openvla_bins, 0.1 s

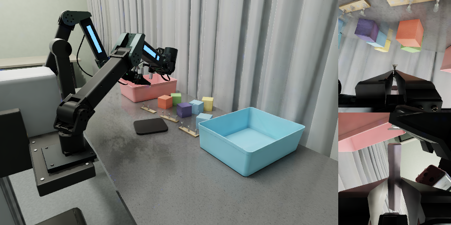R -90 -236 1176, -49 -15 86, -86 -11 -50, 20. L -112 -156 1183, 87 33 37, -34 -15 93, 5. Camera 470, -1 -92 -39

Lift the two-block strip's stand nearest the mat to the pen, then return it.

128 128 128 128 128 128 0 123 140 128 128 127 128 0
